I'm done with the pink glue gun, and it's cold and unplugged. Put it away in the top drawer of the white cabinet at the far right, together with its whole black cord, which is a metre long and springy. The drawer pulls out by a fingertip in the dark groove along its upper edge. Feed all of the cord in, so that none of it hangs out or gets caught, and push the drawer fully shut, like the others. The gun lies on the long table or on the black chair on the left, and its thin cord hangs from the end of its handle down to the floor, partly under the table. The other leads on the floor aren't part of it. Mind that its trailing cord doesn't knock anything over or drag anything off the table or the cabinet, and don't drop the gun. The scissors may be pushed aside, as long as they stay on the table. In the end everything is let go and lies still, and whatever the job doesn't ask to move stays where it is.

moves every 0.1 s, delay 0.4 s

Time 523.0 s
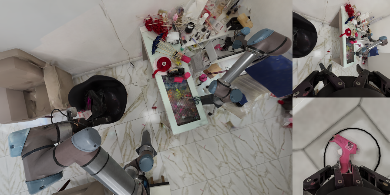C584 R743813439500600499535501594037 L450647233556582514579442520088

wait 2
R500500500
R500502500
R500503500
R500503500
R500504500
R500504500
R500504500
R500504500
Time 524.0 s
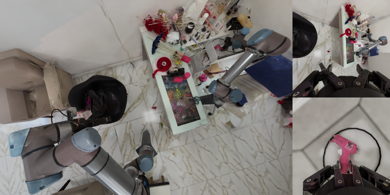C584 R743814439500600499536501593037 L450647233556582514579442520088

R500504500
R500504500
R500504500
R500504500
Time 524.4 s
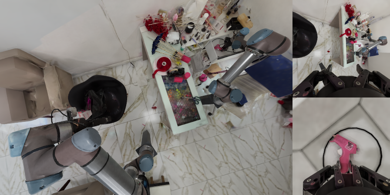C584 R743815439500600499536501593037 L450647233556582514579442520088

R500504500
R500504500
R500504500
R500504500
